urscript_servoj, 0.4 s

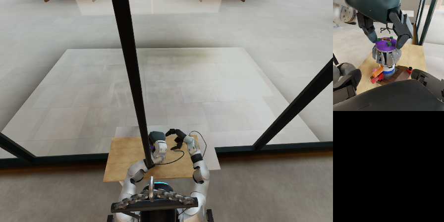R joints -62 -38 38 41 28 17 31, 398 -64 228, -27 93 -25, 96 28 1, 87, tips -31 25 124, -34 125 124, -58 39 54. L joints -79 8 -56 25 82 51 -75, 369 15 244, 4 26 -96, 99 -17 0, 55, tips 16 46 128, 17 107 127, 46 35 50. Camera -75 -17 1056, 66 -4 -75, -5 -100 1
servoj([-1.0863, -0.6718, 0.6661, 0.7120, 0.4800, 0.3009, 0.5474]) # right
rq_move(23) # right
set_thumb([-0.031, 0.025, 0.124]) # right
set_index([-0.034, 0.125, 0.124]) # right
set_middle([-0.058, 0.039, 0.054]) # right
servoj([-1.3817, 0.1346, -0.9836, 0.4412, 1.4344, 0.8988, -1.3132]) # left
rq_move(105) # left
set_thumb([0.016, 0.046, 0.128]) # left
set_index([0.017, 0.107, 0.127]) # left
set_middle([0.046, 0.035, 0.050]) # left

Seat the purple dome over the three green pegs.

rq_move(8) # right
set_thumb([-0.031, 0.026, 0.124]) # right
servoj([-1.4559, 0.0275, -1.0063, 0.6913, 1.5062, 0.9919, -1.3859]) # left
rq_move(224) # left
